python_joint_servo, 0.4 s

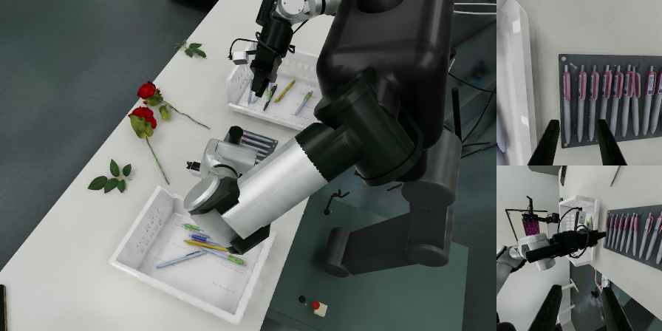R joints -21 -58 19 -119 -100 55 -62, 265 -85 283, 3 85 -53, -2 -53 -85, 46. L joints -59 50 -80 -100 37 53 9, 293 132 66, 19 -13 -97, -2 -99 13, 44. Camera 38 609 1007, 19 -52 -84, -94 -35 0
right.servo_j([-0.363, -1.004, 0.326, -2.080, -1.739, 0.966, -1.084])
right.gripper.move(0.046)
left.servo_j([-1.023, 0.875, -1.403, -1.753, 0.653, 0.927, 0.158])
left.gripper.move(0.044)

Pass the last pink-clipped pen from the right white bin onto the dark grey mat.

left.servo_j([-1.002, 1.103, -1.345, -2.051, 0.754, 0.760, 0.145])
left.gripper.move(0.046)
